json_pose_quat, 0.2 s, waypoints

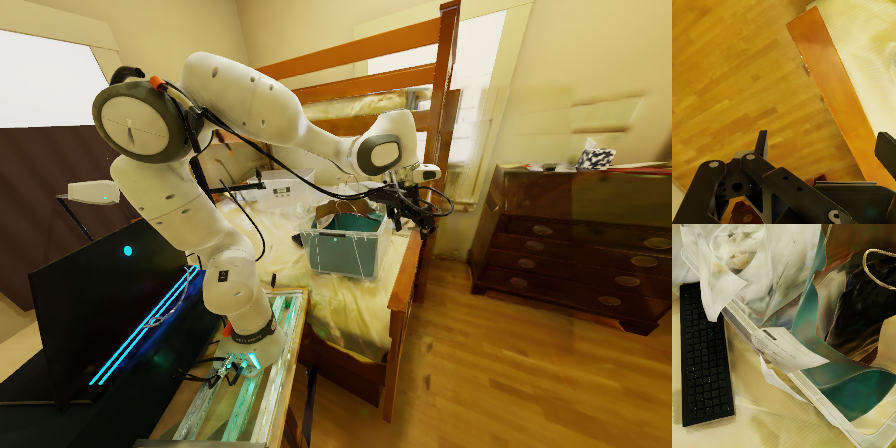R 142 -492 338, -4 -21 -98, 82 54 -15, 88. Camera -380 -303 661, 88 7 -46, 3 -100 -8
{"arm": {"position": [0.142, -0.492, 0.338], "rotation": [0.029, 0.466, 0.878, -0.103], "gripper": 0.088}}

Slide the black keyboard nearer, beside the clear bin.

{"arm": {"position": [0.271, -0.449, 0.362], "rotation": [0.029, 0.328, 0.942, -0.072]}}
